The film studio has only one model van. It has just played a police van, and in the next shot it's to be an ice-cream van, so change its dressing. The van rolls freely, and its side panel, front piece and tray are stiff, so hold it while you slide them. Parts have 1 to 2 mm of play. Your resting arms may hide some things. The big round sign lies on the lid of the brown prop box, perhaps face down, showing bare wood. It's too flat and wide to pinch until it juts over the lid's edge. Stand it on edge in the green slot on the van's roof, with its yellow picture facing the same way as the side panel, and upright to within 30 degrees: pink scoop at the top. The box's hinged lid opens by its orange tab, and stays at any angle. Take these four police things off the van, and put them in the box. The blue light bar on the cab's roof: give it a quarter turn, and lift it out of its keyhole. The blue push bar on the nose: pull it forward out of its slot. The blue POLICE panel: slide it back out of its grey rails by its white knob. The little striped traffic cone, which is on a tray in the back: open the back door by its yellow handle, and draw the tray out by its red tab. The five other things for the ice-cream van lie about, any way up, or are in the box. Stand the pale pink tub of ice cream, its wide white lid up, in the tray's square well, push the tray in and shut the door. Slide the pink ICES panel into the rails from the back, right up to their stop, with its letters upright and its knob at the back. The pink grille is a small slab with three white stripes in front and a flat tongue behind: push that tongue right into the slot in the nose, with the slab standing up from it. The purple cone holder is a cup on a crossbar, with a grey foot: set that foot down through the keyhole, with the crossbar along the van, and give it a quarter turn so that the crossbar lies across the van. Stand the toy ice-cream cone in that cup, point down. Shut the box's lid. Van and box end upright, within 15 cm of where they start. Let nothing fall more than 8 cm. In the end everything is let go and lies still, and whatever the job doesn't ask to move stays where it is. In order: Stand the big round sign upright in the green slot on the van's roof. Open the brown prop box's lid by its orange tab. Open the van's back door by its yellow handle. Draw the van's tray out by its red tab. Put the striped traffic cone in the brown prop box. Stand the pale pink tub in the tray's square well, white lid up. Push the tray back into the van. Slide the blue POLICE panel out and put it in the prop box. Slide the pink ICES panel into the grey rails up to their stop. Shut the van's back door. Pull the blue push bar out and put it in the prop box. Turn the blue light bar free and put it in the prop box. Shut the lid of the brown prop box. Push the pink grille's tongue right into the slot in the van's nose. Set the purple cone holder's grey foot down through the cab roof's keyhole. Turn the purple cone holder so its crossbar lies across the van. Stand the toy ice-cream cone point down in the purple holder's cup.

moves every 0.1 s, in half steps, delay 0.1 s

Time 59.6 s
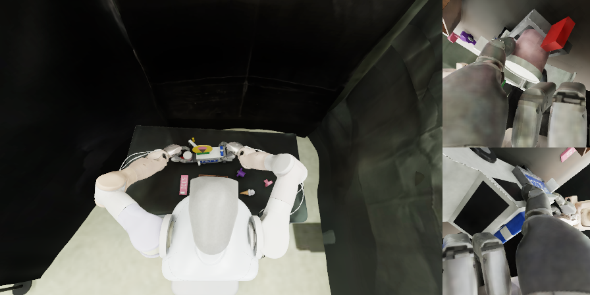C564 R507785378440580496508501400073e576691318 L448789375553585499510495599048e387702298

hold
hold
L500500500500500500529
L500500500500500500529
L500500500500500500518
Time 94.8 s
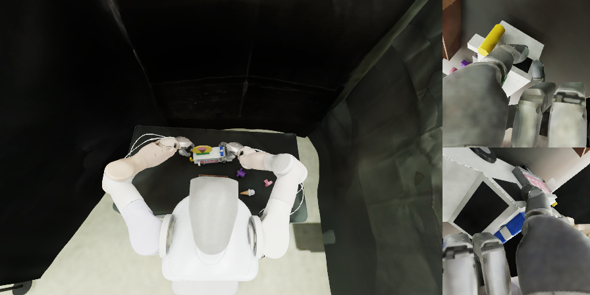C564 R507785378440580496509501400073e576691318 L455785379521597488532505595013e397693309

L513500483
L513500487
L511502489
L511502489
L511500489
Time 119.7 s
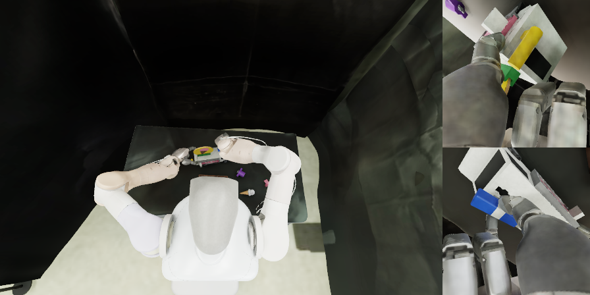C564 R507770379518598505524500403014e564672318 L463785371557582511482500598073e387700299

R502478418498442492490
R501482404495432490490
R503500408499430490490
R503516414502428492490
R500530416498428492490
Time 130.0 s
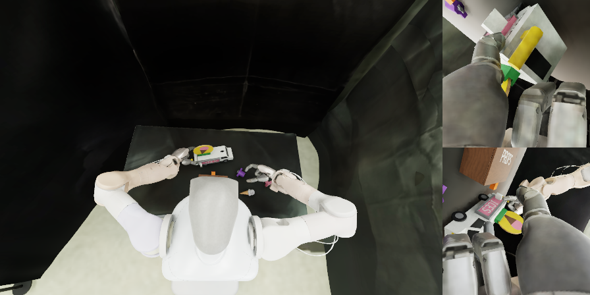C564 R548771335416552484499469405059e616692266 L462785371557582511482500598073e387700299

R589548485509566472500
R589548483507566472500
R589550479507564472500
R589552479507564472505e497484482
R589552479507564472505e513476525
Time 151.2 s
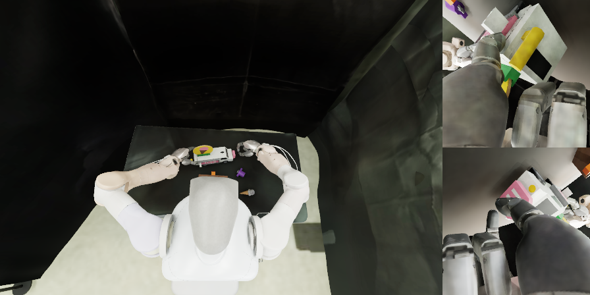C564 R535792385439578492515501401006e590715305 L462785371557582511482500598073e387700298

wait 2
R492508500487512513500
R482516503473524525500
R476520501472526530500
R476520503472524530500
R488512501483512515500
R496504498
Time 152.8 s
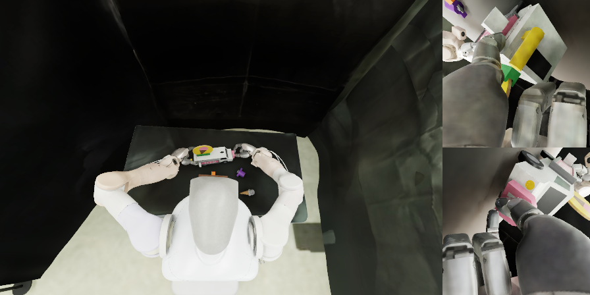C564 R528797385421560491496480402006e587722304 L462785371557582511482500598073e387700298

L504500498
hold
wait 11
R520500503 L502500500500500500526
R542500506 L502500500500500500526
R528500505 L498500502500500500516
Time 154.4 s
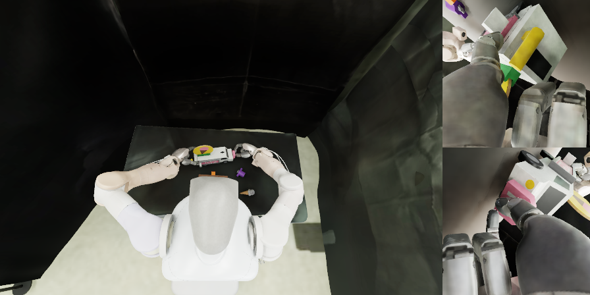C564 R531797386421560491497480402006e587722304 L463785371557582510482500598084e387700298

R506502500
L478494497
L460488494
L470448498506512500500
L488412501510526499500
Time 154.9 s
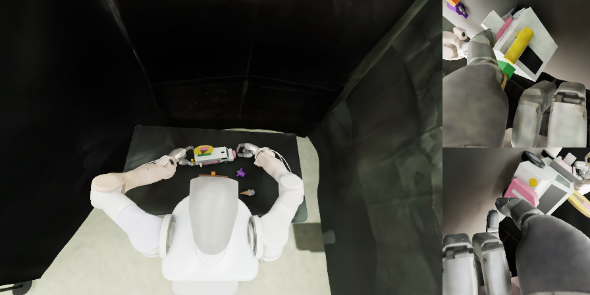C564 R533797386421560491497480402006e587722304 L458782370557582510485499599093e385698295

L508392506514532499494
L524384509514534497494
L535384510514536499494
L541386510516536501500
L573416510517528509494
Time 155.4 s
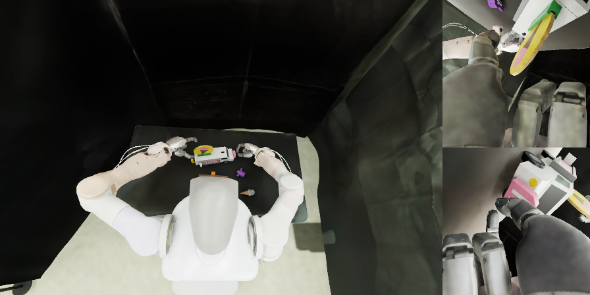C564 R533797386421560491497481402006e587722304 L464753371559580500517487598086e382689292

L599448511519520519500
Re502510492 L615486508517508523495
Re502510492 L619516508515498525500
L620528504515498527500
L622528504515500527500
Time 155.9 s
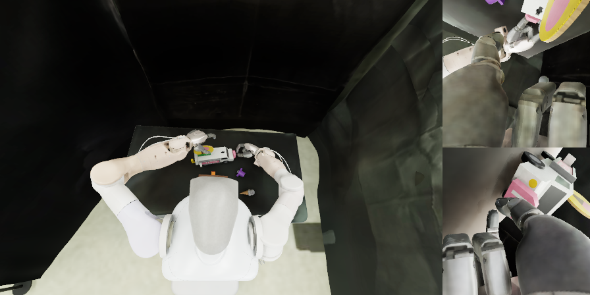C564 R533797386421560491497480402006e587723303 L492746374542590509529477593076e395684306

L614542492509504524493
L607558478503506522493
L588576463497510520495
L573586450493514516500e586520530
L563592449491514513500e581526522
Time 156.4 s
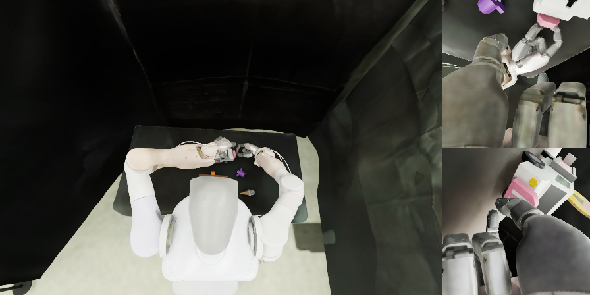C564 R533797386421560491497481402006e587723303 L519762369523597511539481590066e421687321

L561592447489516513500
L561592443487516513494
L561592443487516513494
L548572455491512511500
L534552466492510506500
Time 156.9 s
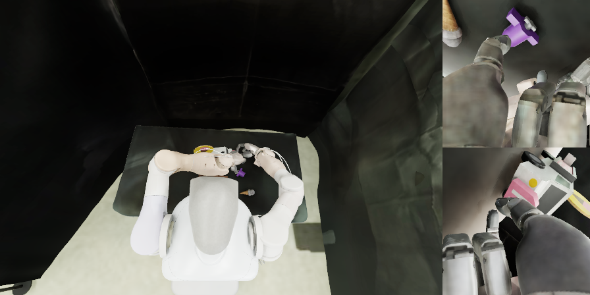C564 R533797386421560491497481402006e587723303 L535787355512599498553496585059e441697324

Re502508494 L517526483496504502500
Re502508494 L504506496
hold
hold
hold
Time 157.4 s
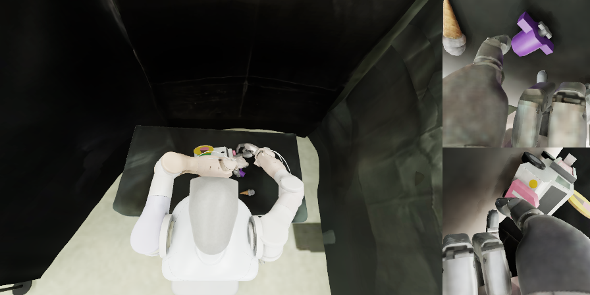C564 R533797386421560491497480402006e587724302 L538792351510599495555499584059e447701324

hold
hold
hold
hold
L502516496500498502500
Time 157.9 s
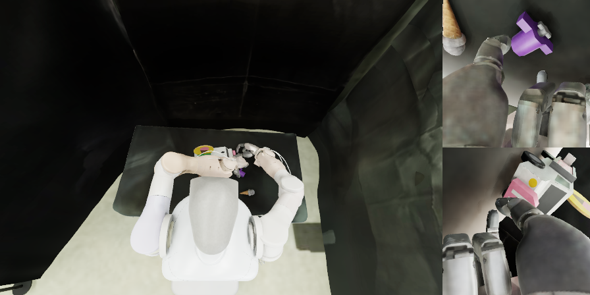C564 R533797386421560491497481402006e587724302 L538792352510599495555499584059e447701323

L502534494502494502500
L504540494
L504538496
L504524496e498534492
L502514496e492528492
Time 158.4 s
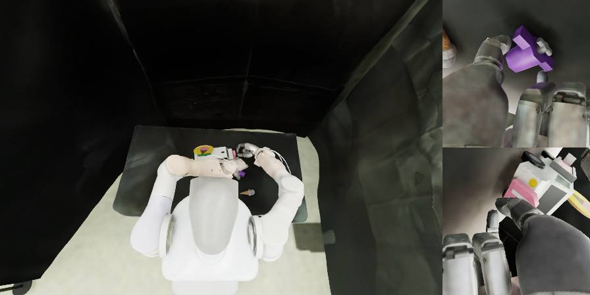C564 R533797386421560491497481402006e587724302 L539800351509600497553498585059e449706322

L498508500500498500460
L500502500500500500460
L500500500500500500483
L500500500500500500483
L500500500500500500483
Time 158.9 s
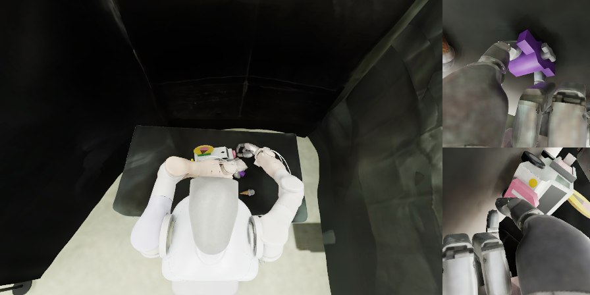C564 R533797386421560491497481402006e587724302 L539801350509600497553498585030e448709321

hold
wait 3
L500482500
L500464500
L500460502
L500460502
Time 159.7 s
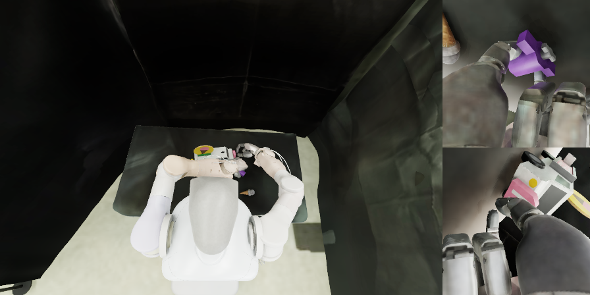C564 R533797386421560491497481402006e587724302 L539796350509600496553498585030e447707322

L498478502
L498496502e492508498
Le494510498
hold
hold
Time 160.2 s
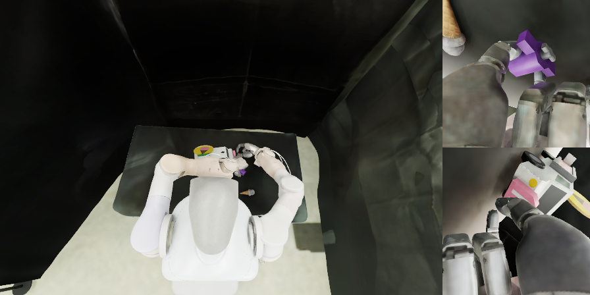C564 R533797386421560491497481402006e588723301 L539793350509600496553498585030e443705323

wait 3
R497470488514494491500 L472480493497498490490
R493440474527488485500 L443460487495496478490
R496416468539484478509 L417444490494494470490
R494402460547482473509 L403434485494494466490
R486398457549478475510 L395434486492490466490
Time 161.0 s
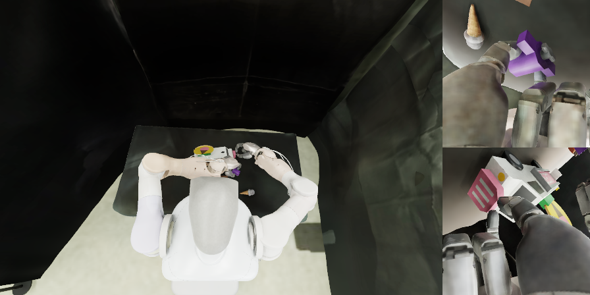C564 R531782379431572498507504400011e599714296 L526783347527596493550492586030e424702320

R475402453547474475507 L395436484490490466490
R450420455537472480509 L391446480490484468490
R428438456529468484507 L385458476486474471490
R411456455521464489508 L382480474480470471490
R402468457516464491506 L381496476479468473490
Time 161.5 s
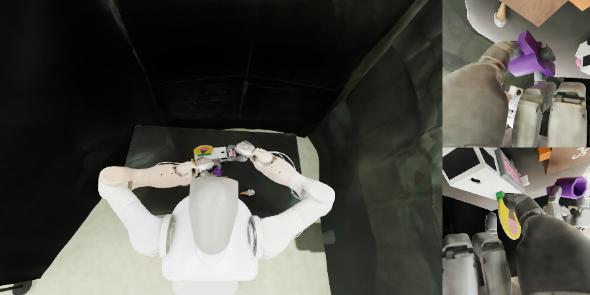C564 R517761366444583510537535414025e607703291 L496768340557582490532489594030e390697302

R398472457513464489507 L383524488479472473490
R398472457511464489505 L386548500476478469490
R397484455514460493508 L390560504476482469490
R397494453518458495507 L396566506478484469490
R403520453520458501509 L422552504483488475490
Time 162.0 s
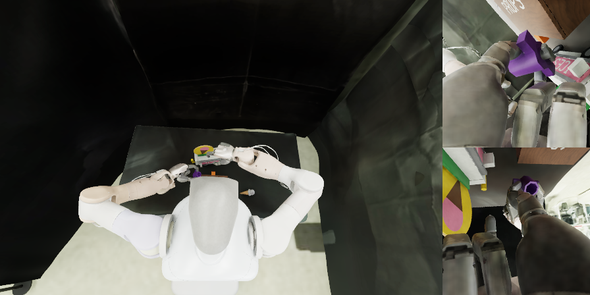C564 R489755354450586502567541439037e596703303 L465778339580559490509505599030e377700283

R407542453520458505507 L446538503487492483490
R415562452521458509510 L474518501494496492490
R424572456523458513508 L496504498
R444560463517468509507
R458542472510476507505
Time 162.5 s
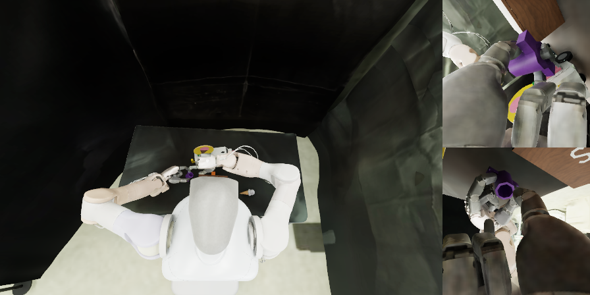C564 R467769342443582500580555478051e579711313 L456785340586550490504512599030e378704282

R477522487506488504500
R494504494e492494506
hold
hold
hold
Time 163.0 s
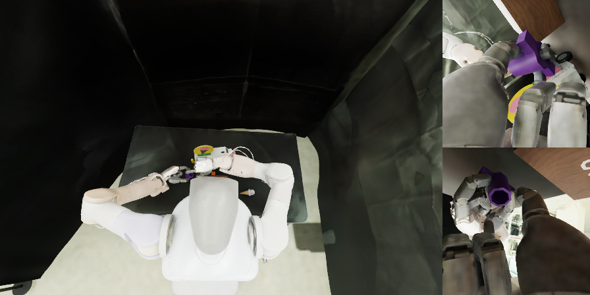C564 R463773340442581499581557486054e574714315 L456785340586550490504512599030e378704282

hold
R488514499500502498500
R478528497500504496500
R478532495
R478530497
R486520499
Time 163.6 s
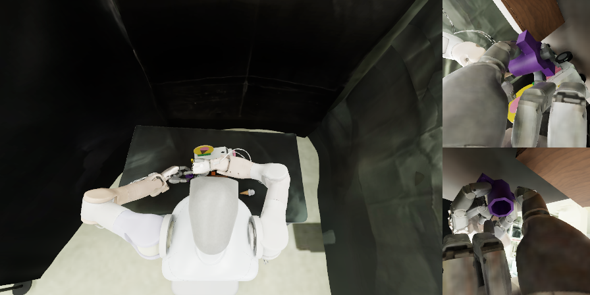C564 R459778340443582500581556485054e570716315 L456785340586550490504512599030e378704282

R492510498
R496506500502502498460
R500502500502500498460
R500498502500500502483
R500498502500500502483
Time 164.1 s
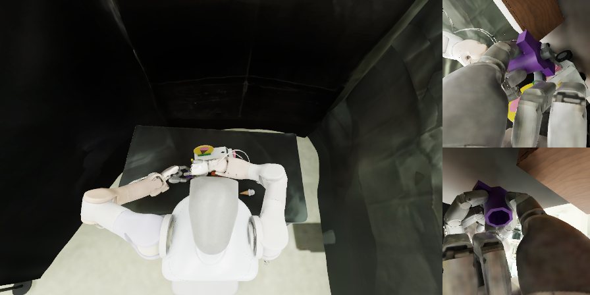C564 R458781339444583500582555485030e568717316 L455785340586550490504512599030e378704282

R498496500500500500483
R498496500
hold
hold
hold
L500502498500502500529
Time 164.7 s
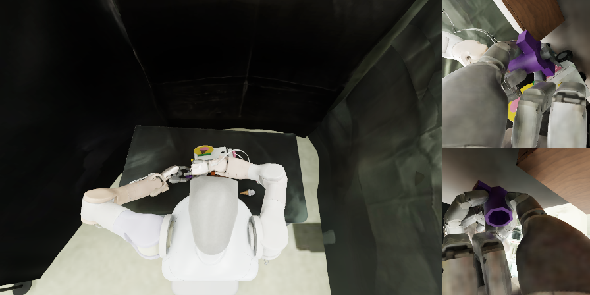C564 R458781339444583500582555485030e568717316 L456785340586550490504512599030e378704282

L500502498500502500529
L500502500500500500519
R502506498
R502504498
hold
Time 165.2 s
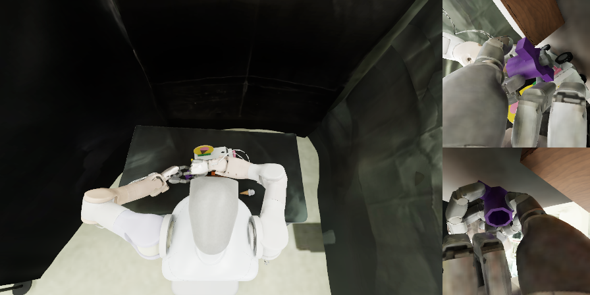C564 R457780339444583500582556485030e567717316 L456785340586550489505512599053e378703282

hold
L492480502
L486462505
L482458507
L482458507
L488476505
L496496502
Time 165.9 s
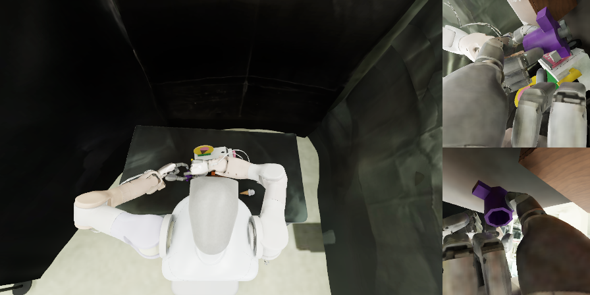C564 R457780339444583500582556485030e568717316 L452776341586549490505512599053e375699277

hold
hold
R522474495490510495490 L492486496509514510507
R544448490481522487490 L482470493519528519507
R562426493475532481490 L472456509527530525513
R574412490469536480490 L469446524534532528511
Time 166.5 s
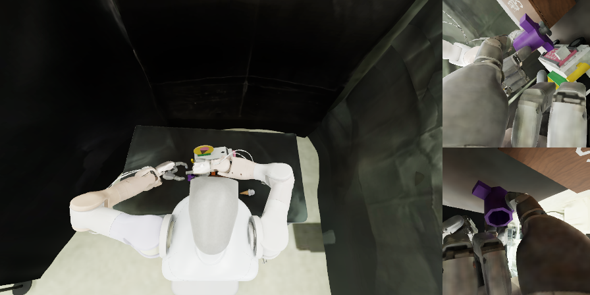C564 R464773337450586497583547470030e576711314 L449771341579559484518503598062e374696276

R587420507470544472490 L479464565519500517512
R591432521470552464490 L491486601502468504508
R590452539474556461490 L513514595498462500512
R587470553476556459490 L525538587496462498509
R583480560478554457490 L539566560494468498511
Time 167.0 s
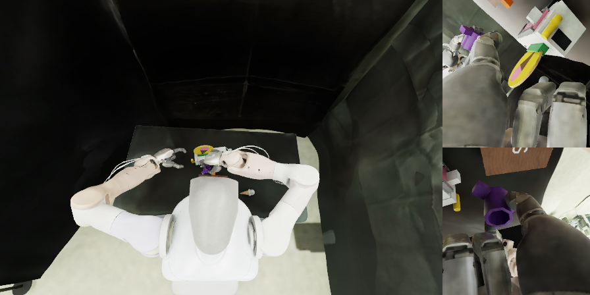C564 R487756343476596488565507425030e592696308 L447768362573568500504496600081e376696281

R581484564480554457490 L552584537494472498508
R576494572484552461490 L543570522496480498507
R570504582490550462490 L533550512498488498505
R537530590511530481490 L514526507498494500500
R503552596530510498490e469504520 L504506500
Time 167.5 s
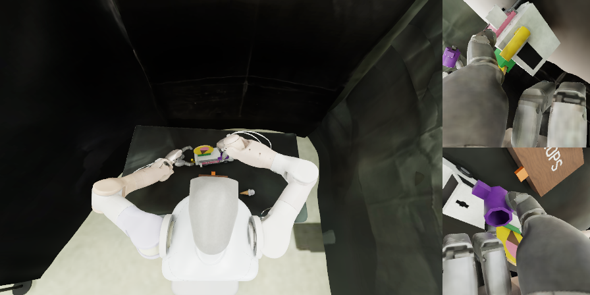C564 R508755364504598480519480404030e588690311 L456784370572568513483499599093e384705292

R494550572526502505490e475502515
R491534553522498505490
R493518524510500503490
R496504502
hold
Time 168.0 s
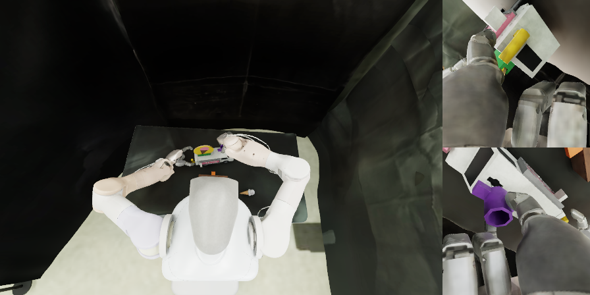C564 R507765379501600498517498401030e583692314 L457785370572568513483500599093e384705293

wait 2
R502508500506500504490 L512510503
R506516500511500509490 L524520507
R508512500506502506490 L528522505
R502504500 L526522505
L518516503
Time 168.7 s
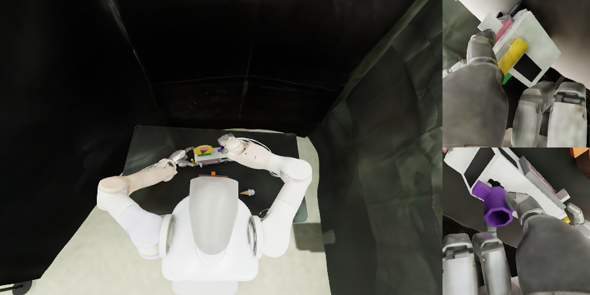C564 R508767379497600503516503401030e586694313 L461789371572568513483500599093e387708296

L512508501
L504504502500500498460
L502500502500500498460
L500500500500500500484
L500500500500500500484
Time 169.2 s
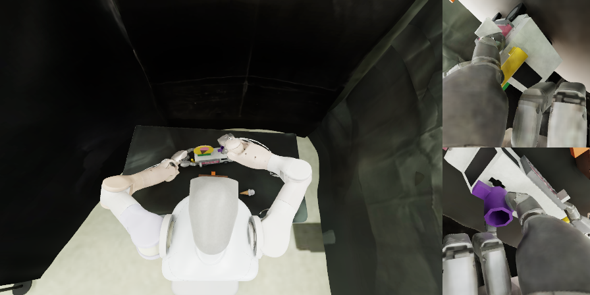C564 R508767379497600503516504401030e585694313 L463790372573568512483500599073e389710297

L500500500500500500484
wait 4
R502508498502504500490
R502514494506508500490
R502516496504506500490
R502514498
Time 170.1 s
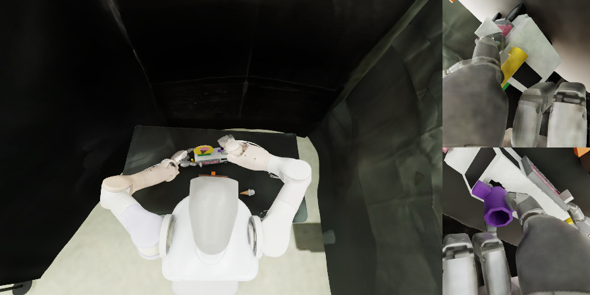C564 R508769378497600506513506401030e586695313 L463790372573568512483500599073e389710297

R500514500
R500518500
R500516498
R502518496
R502518496e494494504
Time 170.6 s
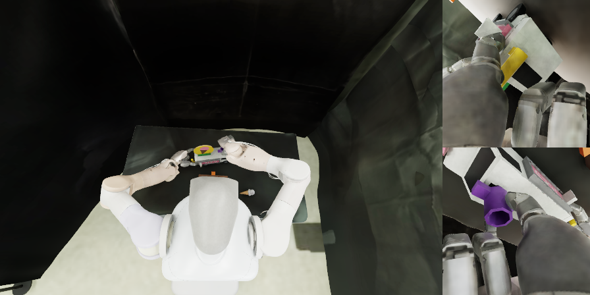C564 R507770379497600507512508401030e585696313 L463790372573568512483500599073e389710297

R502518496e494494504
R502518496
R502518496
R502518496
R502518496
R502516496
R502518496
R502518496
R502516496
R502516496
R502518496
R502518496
R502516496
R502516496
R502504498496496500490
R502490498494492502490
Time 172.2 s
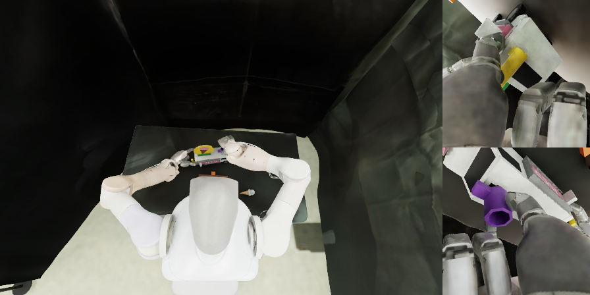C564 R507770379497600507513508401030e585695313 L463790372573568512483500599073e389710297

R502492496496494502490
hold
hold
hold
R502500500500502500490
R504500502500504500490
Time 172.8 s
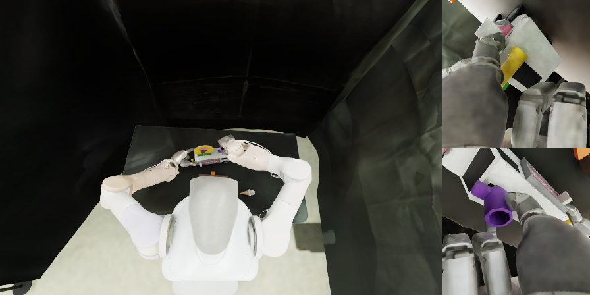C564 R508769378495600505516506401030e586694313 L463790372573568512483500599073e389710297

hold
hold
R500504500
R500508500
R500510500
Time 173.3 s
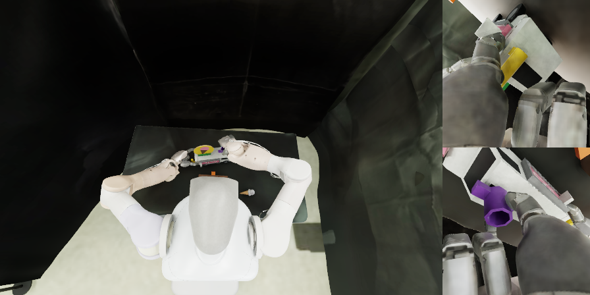C564 R508770378495600505514506401030e586694312 L463790372573568512483500599073e389710297

R500508500
R502508498
R502506498
R502506498e496494502
R502506498
